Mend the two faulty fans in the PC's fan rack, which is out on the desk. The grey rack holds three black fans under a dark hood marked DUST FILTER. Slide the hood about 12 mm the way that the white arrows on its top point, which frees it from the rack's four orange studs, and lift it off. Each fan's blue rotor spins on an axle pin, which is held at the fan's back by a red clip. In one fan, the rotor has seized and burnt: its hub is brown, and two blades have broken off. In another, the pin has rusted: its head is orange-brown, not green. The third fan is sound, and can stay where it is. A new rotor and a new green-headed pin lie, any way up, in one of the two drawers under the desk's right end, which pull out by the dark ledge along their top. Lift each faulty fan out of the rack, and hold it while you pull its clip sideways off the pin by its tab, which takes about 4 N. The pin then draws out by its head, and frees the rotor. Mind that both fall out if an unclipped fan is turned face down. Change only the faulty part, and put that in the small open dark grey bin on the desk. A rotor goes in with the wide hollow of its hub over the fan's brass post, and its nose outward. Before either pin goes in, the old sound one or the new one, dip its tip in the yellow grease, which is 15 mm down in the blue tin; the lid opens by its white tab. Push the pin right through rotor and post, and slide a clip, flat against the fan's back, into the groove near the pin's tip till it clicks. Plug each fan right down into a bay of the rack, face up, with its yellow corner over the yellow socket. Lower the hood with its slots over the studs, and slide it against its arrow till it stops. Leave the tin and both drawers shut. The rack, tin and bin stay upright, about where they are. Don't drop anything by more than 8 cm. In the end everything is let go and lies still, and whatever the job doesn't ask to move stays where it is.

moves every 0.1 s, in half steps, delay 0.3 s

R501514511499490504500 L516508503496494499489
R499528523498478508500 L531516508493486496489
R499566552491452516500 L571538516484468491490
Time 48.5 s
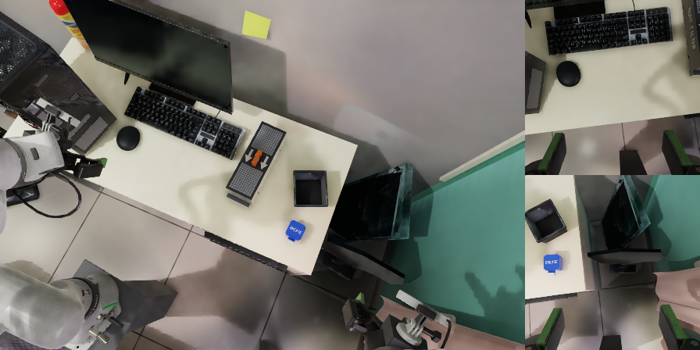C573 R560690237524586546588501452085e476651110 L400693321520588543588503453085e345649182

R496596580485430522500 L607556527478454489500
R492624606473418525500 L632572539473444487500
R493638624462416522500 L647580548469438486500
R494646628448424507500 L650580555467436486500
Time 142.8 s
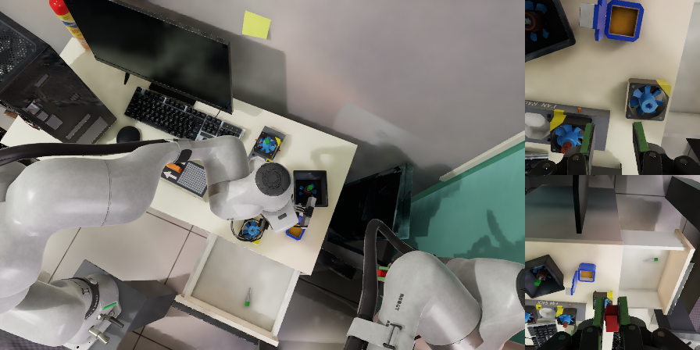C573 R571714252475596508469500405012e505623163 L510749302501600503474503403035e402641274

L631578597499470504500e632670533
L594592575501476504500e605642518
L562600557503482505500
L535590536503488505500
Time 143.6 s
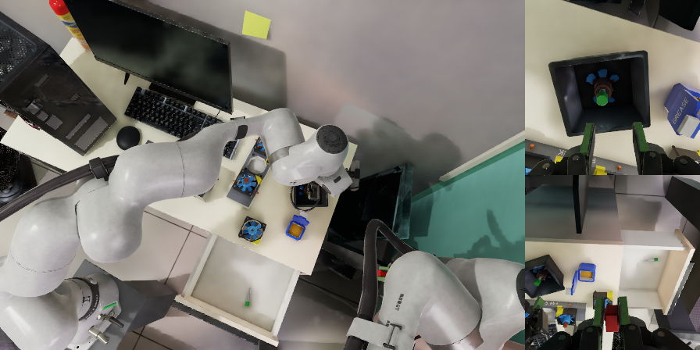C573 R571714252475596508469500405012e505623163 L538760319502600497491498400035e425668284

L504536522507492504500
L502538520507492504500
L502538520507494504500
L503536516505494504500
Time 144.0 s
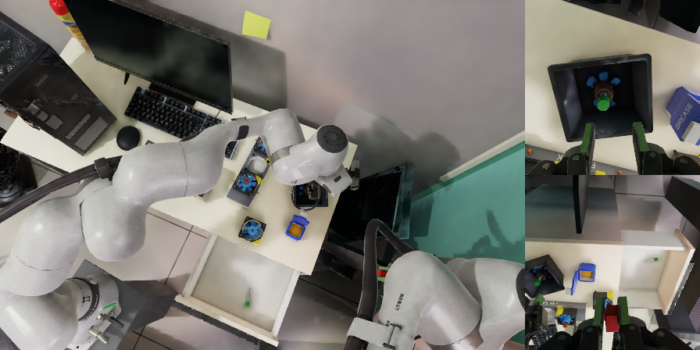C573 R571714252475596508469500405012e505623163 L539761319502600497492497400035e426670284

L507528511
L506516506
L505504504
L501494503
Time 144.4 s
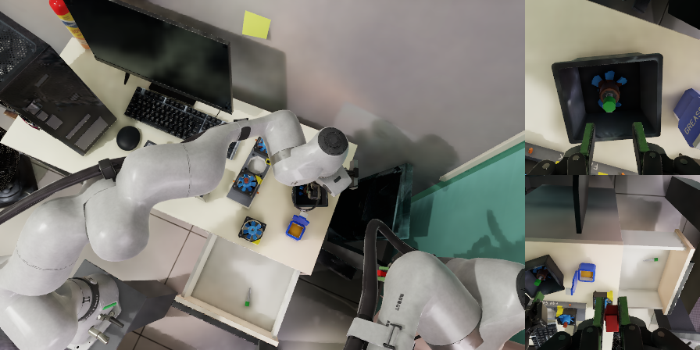C573 R571714252475596508469500405012e505623163 L538765321500600499494499400035e427672284

L497492501
L496492499
L492496498
L493496496
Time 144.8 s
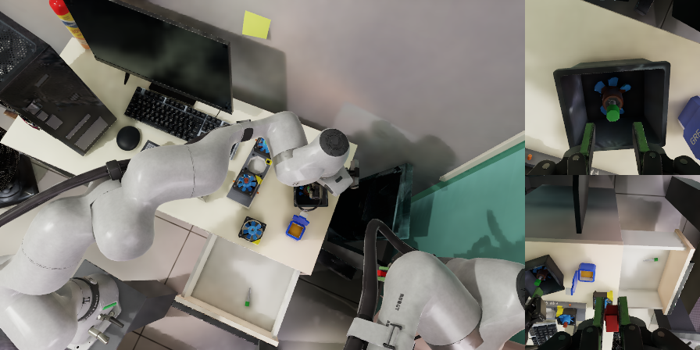C573 R571714252475596508469500405012e505623163 L540767322501600500495500400035e429674284

L493496496
L493496496
L495496496
L494496498
L494498498
L495498496
L495500496
L495502496
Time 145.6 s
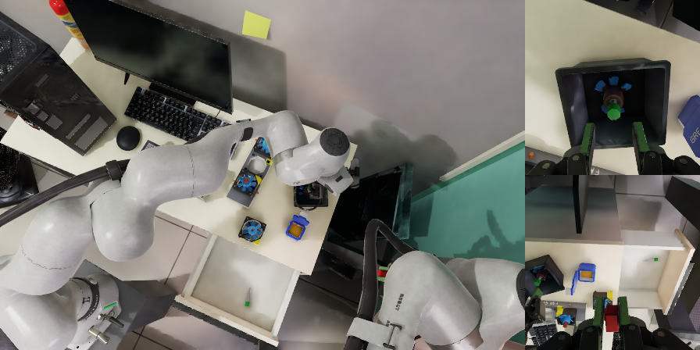C573 R571714252475596508469500405012e505623163 L540766322500600500495500400035e429674284

L496502499
hold
hold
hold
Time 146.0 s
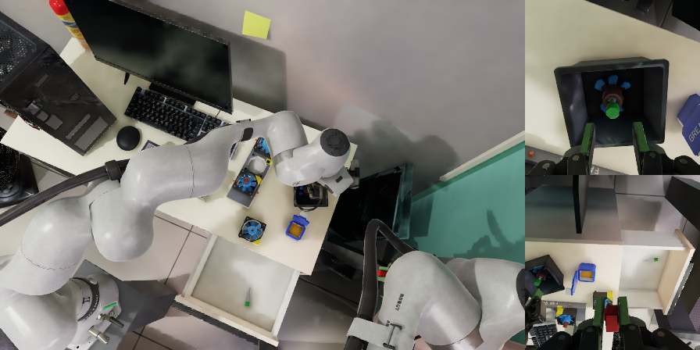C573 R571714252475596508469500405012e505623163 L539766322500600500495500400035e428674284

hold
hold
hold
hold
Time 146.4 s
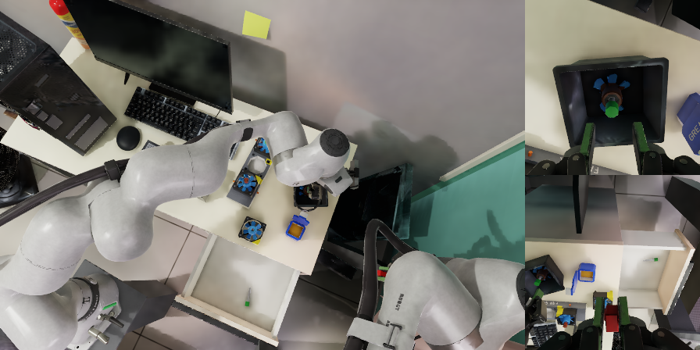C573 R571714252475596508469500405012e505623163 L539766322500600500495500400035e428673284

L504518499
L508536500
L508554502
L511568505
L513566506
L515558505
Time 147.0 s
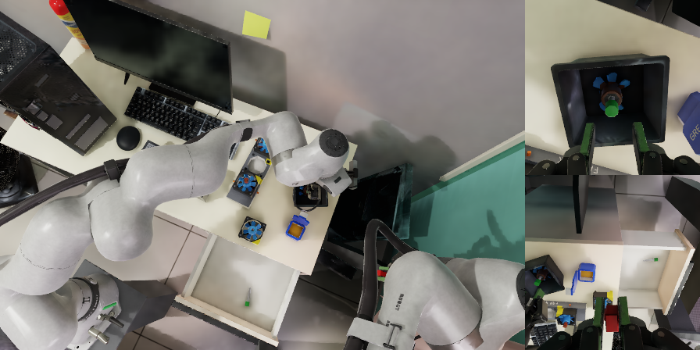C573 R571714252475596508469500405012e505623163 L538768322499600500495500400035e428674285

L517540505
L517524505
L517514505
L517510507
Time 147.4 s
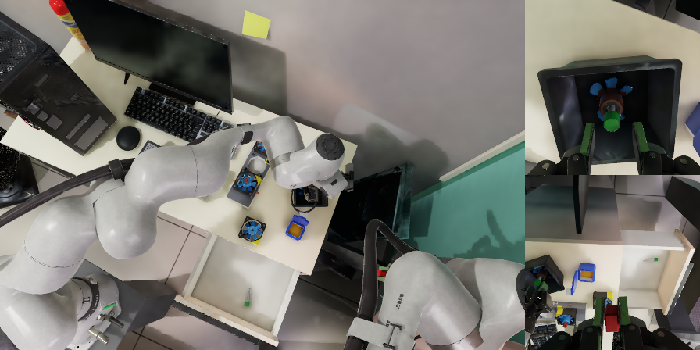C573 R571714252475596508469500405012e505623163 L537776322499600499495499400035e429676285

L517510507
L517510507
L515510505
L513510504
L513508504
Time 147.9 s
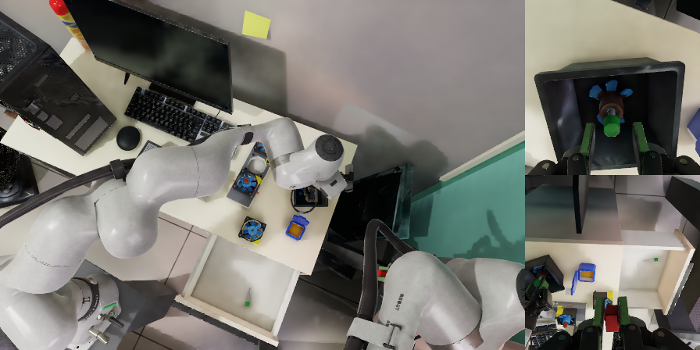C573 R571714252475596508469500405012e505623163 L538776322499600499495499400035e429677286

L509504505
L505500504
hold
hold
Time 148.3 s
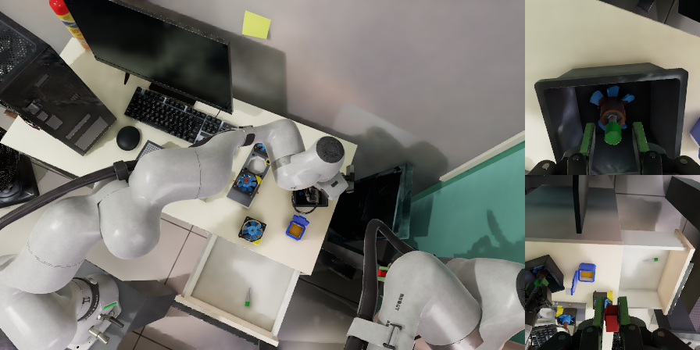C573 R571714252475596508469500405012e505623163 L539778322500600500495500400035e430678285

L496496499
L497498497
L495498496
L495498496
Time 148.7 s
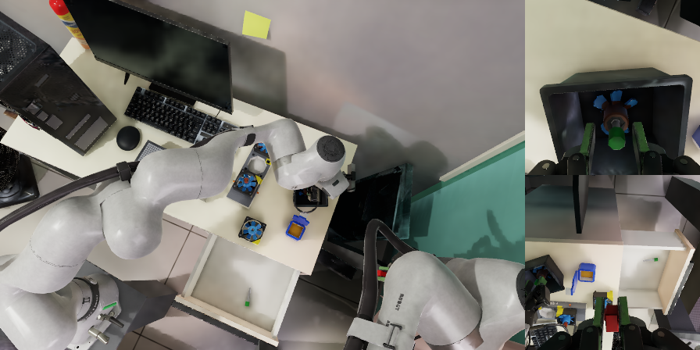C573 R571714252475596508469500405012e505623163 L540778323501600500495500400035e430679285

L494498498
L494498498
L494498498
L496498499
L496498499
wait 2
L498498499500502500465
L498496499500502500465
L498498499500502500466
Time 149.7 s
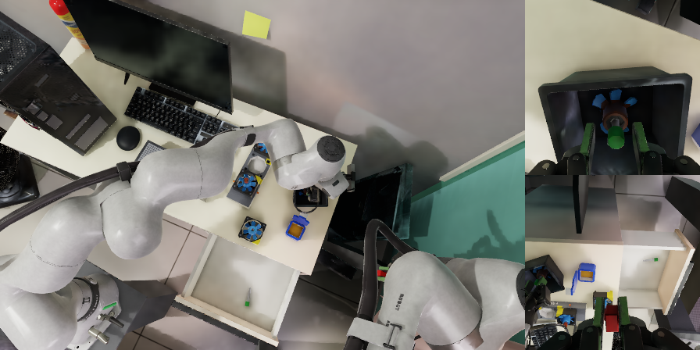C573 R571714252475596508469500405012e505623163 L540778322500600500495500400035e430679285

L498498499500502500482
L498498499500502500485
L498498499500502500485
L497490497500502500485
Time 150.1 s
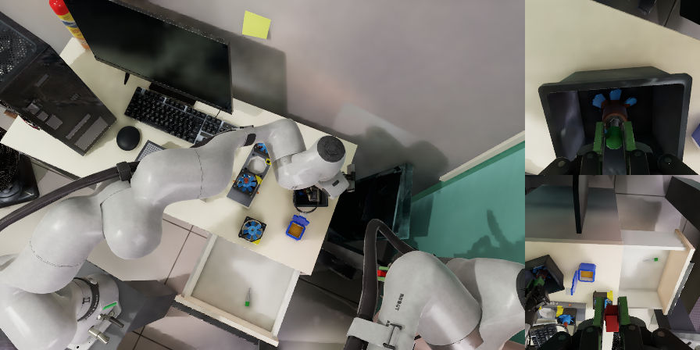C573 R571714252475596508469500405012e505623163 L540778322500600500495500400015e430679285

L497482497
L495464496
L495450496
L495434496
L495424496
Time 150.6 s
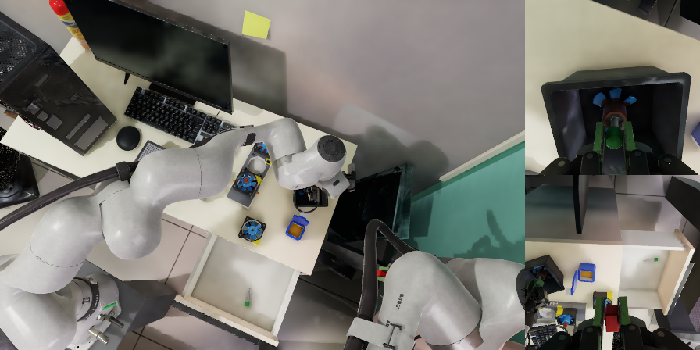C573 R571714252475596508469500405012e505623163 L540776323500600500495500400015e430679285

L495394494
L495368494
L486362464501508496490
L479366433508516494490
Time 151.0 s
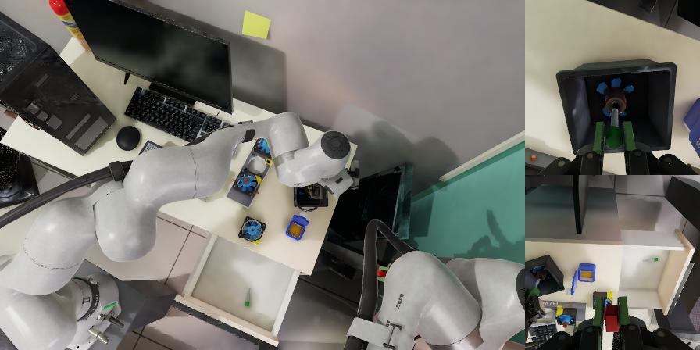C573 R571714252475596508469500405012e505623163 L540765323499600502495502400015e428673283

L460414387517528493490
L439458353525536493490
L424496340532540491490
L411514336536540490490e405362393
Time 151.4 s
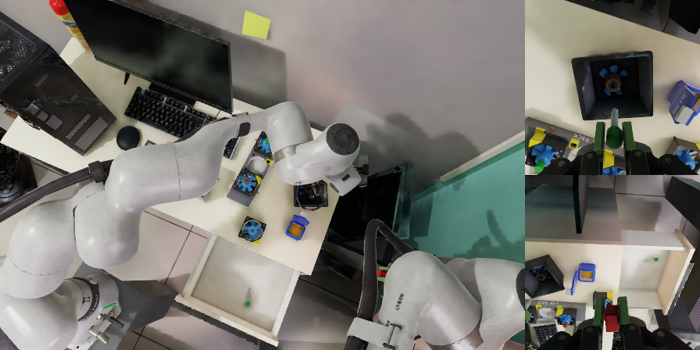C573 R571714252475596508469500405012e505623163 L540744317502600507489507401015e423661279

L412548364532534491490e428398407
L422574392528526492490
L447594442517516493490
L474604475509508492490
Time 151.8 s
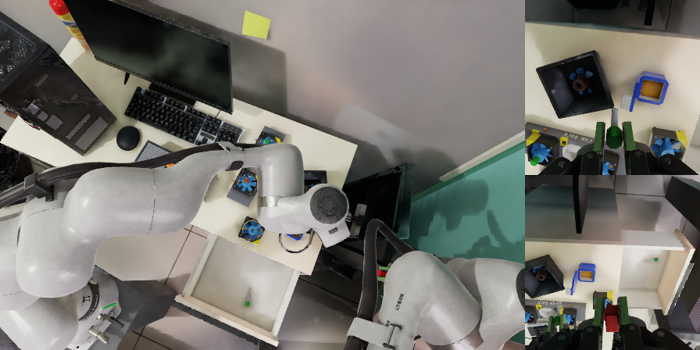C573 R571714252475596508469500405012e505623163 L534743294508598519471521407015e415646270

L497594497502502492490
L511582504498498493490
L521562500496498492490
L526546496496498492490
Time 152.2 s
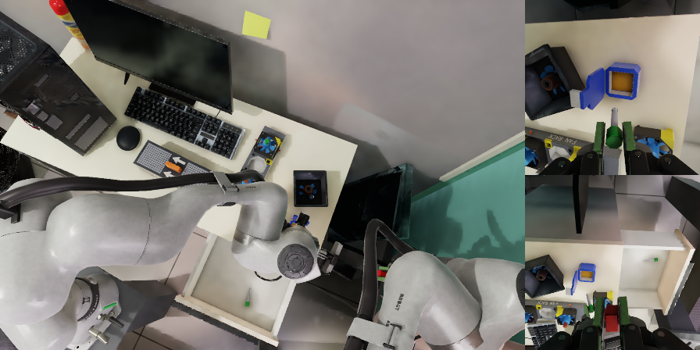C573 R571714252475596508469500405012e505623163 L523758284511595529461531413015e412640263

L526528496496498492490
L526514496496498492490
L528506496496498492490
L528504498496498492490
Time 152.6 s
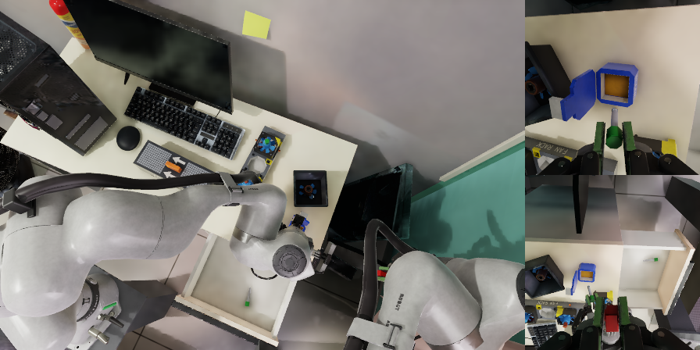C573 R571714252475596508469500405012e505623163 L522765284511595529462531413015e414643265

L528504498498498493490
L528504498498498493490
L524506497498500493490
L520506498
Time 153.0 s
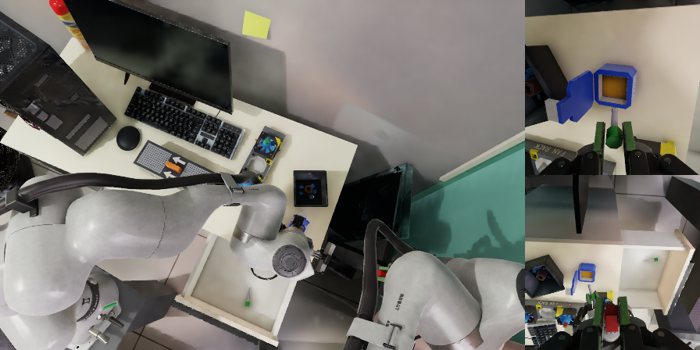C573 R571714252475596508469500405012e505623163 L523766284511595529462531413015e415643265

L513506500
L506504502
hold
hold
